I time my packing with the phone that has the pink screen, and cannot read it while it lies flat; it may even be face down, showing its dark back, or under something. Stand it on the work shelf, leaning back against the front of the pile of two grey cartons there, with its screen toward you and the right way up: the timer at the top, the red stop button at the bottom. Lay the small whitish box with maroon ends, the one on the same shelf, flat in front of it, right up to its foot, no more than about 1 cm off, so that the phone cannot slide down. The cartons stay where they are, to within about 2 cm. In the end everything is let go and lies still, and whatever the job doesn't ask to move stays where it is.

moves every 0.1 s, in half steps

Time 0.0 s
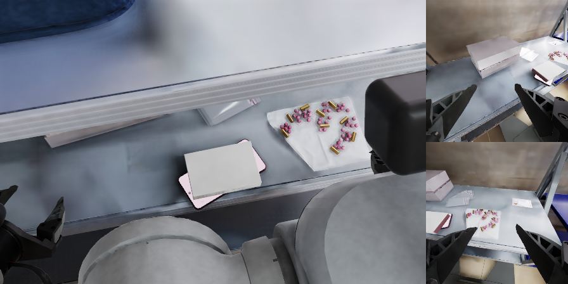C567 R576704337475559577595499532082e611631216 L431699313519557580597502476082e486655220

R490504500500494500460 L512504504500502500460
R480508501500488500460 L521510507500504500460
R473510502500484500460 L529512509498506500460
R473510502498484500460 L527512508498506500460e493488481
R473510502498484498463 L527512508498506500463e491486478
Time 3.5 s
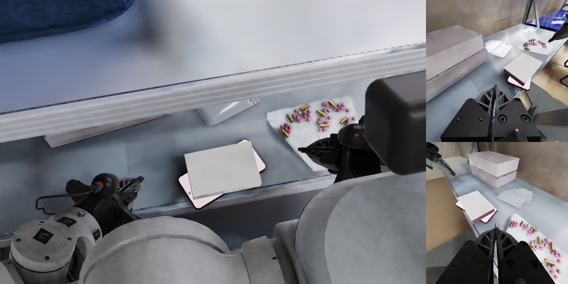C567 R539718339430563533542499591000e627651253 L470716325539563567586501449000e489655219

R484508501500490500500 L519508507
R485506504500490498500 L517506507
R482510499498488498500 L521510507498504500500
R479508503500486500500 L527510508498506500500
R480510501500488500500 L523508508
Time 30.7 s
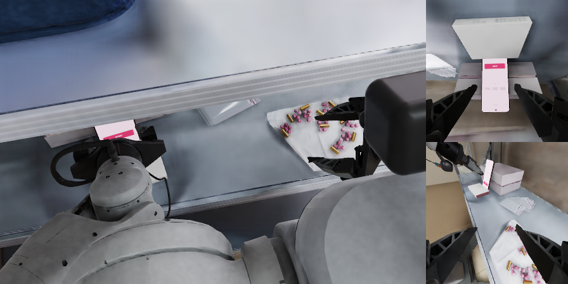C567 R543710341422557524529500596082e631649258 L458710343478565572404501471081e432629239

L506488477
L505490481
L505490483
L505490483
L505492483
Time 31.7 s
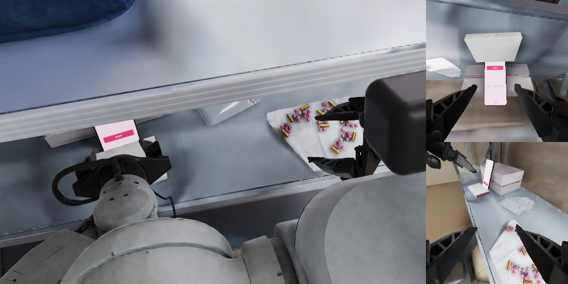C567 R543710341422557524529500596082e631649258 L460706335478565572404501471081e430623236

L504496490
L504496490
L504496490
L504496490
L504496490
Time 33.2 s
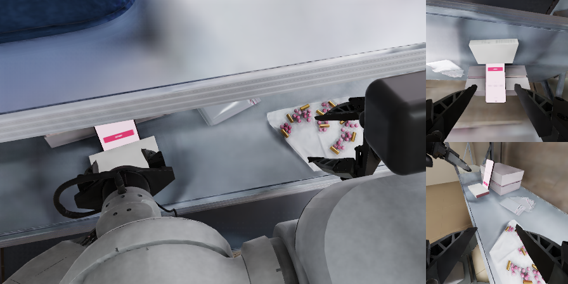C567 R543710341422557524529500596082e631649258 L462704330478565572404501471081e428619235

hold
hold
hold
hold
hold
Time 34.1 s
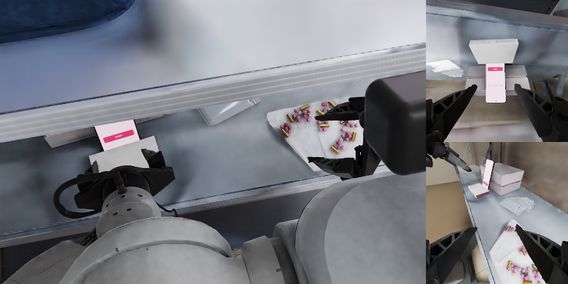C567 R543710341422557524529500596082e631649258 L462704330478565572404501471081e428619235

done
